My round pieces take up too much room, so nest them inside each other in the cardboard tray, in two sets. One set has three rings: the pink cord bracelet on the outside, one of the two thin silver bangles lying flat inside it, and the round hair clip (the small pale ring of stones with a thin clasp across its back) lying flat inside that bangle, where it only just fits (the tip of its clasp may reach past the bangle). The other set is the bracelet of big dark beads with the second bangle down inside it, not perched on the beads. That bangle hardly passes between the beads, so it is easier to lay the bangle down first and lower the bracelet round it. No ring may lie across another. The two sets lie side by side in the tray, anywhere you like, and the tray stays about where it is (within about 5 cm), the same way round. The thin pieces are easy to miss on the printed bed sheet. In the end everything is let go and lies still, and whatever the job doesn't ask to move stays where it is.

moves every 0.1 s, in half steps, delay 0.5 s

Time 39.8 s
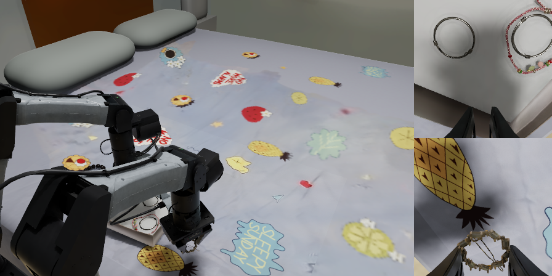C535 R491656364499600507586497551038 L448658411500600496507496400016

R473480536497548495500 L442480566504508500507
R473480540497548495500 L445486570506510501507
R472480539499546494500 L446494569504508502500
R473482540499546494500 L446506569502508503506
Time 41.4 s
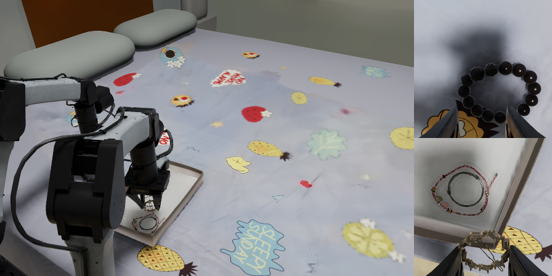C535 R464653390500600498598500481038 L411665453498600499503499400039

R499520517505520492500 L502490511
R502518511503514493500 L500494507
R504518507501510494500
R504518507501508494500 L496502498
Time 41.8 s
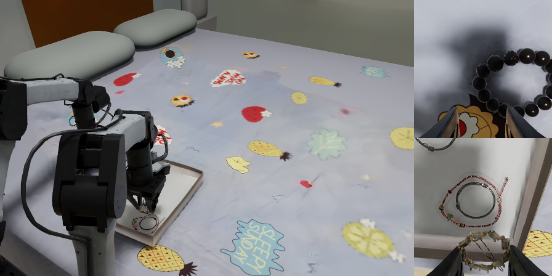C535 R461658393500600495593498464038 L408666456498600499501499400039

R504516507501506494500 L496502498
R503514505501506494500 L496500498
R503516505501506494500 L496498498
R503510505501504494500
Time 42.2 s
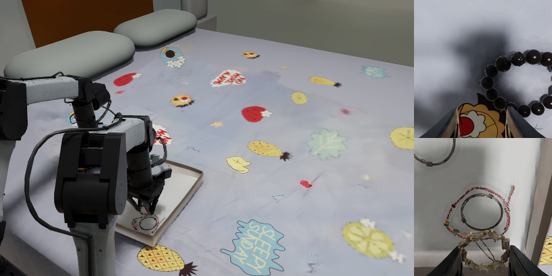C535 R459662395501600496590498456038 L409665458498600501500501400039

R503504505501504494500
R503498505501504494500
R505498504501504494500
R504498502501502494500
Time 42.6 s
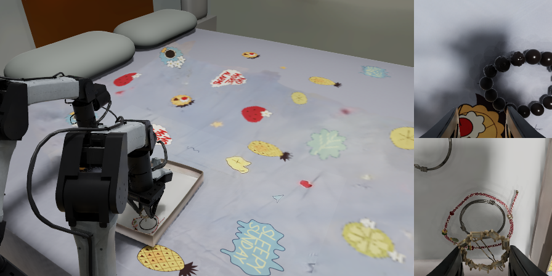C535 R459665395501600495589497454038 L409665458498600500500500400039

R504498502
R504498502
R506498501
R506498501
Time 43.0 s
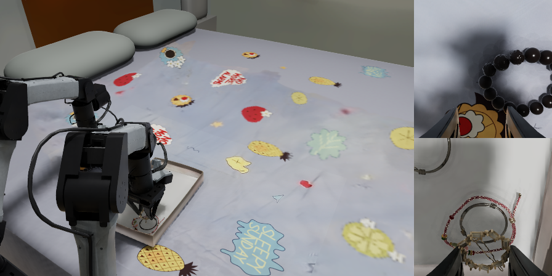C535 R459666395501600496588497453038 L408665458498600500501500400039

R506498501
hold
hold
hold
